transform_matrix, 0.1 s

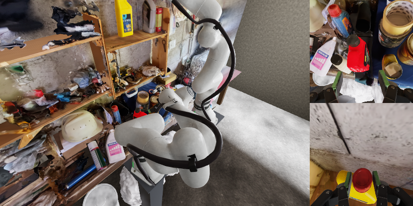R 570 -72 837, 76 27 -60, 28 -96 -7, 40. L 189 48 189, 67 25 -69, 20 -97 -16, 67. Camera -425 614 976, 54 -52 -66, -69 -72 0
right matrix: 0.588 0.284 0.757 0.570 0.119 -0.957 0.266 -0.072 0.800 -0.066 -0.596 0.837; gripper: 0.040
left matrix: 0.711 0.199 0.674 0.189 0.034 -0.968 0.251 0.048 0.702 -0.155 -0.694 0.189; gripper: 0.067

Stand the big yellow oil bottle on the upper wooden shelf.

right matrix: 0.565 0.243 0.788 0.596 0.114 -0.969 0.217 -0.096 0.817 -0.033 -0.576 0.824; gripper: 0.019
left matrix: 0.606 0.089 0.790 0.166 0.016 -0.995 0.100 -0.008 0.795 -0.048 -0.605 0.151; gripper: 0.066
